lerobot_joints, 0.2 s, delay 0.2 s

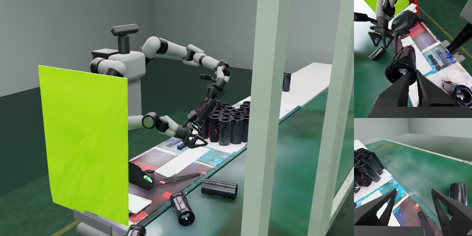R joints -2 41 -5 -122 34 34 -26, 542 -119 170, 65 67 -37, 69 -72 -9, 82. L joints -45 62 -39 -105 23 -14 -79, 430 118 261, -17 -69 -70, -86 45 -24, 15. Camera 1313 -1445 828, -53 77 -34, 82 57 0
{"right_j1.pos": -1.5, "right_j2.pos": 40.6, "right_j3.pos": -5.2, "right_j4.pos": -121.7, "right_j5.pos": 34.1, "right_j6.pos": 33.8, "right_j7.pos": -26.2, "right_grip.pos": 92, "left_j1.pos": -44.7, "left_j2.pos": 62.4, "left_j3.pos": -38.8, "left_j4.pos": -104.8, "left_j5.pos": 23.4, "left_j6.pos": -14.3, "left_j7.pos": -79.2, "left_grip.pos": 17}

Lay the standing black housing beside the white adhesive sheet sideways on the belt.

{"right_j1.pos": -0.1, "right_j2.pos": 43.9, "right_j3.pos": -16.2, "right_j4.pos": -116.4, "right_j5.pos": 33.0, "right_j6.pos": 9.5, "right_j7.pos": -35.9, "right_grip.pos": 93, "left_j1.pos": -44.7, "left_j2.pos": 62.4, "left_j3.pos": -38.8, "left_j4.pos": -104.8, "left_j5.pos": 23.4, "left_j6.pos": -14.3, "left_j7.pos": -79.2, "left_grip.pos": 0}
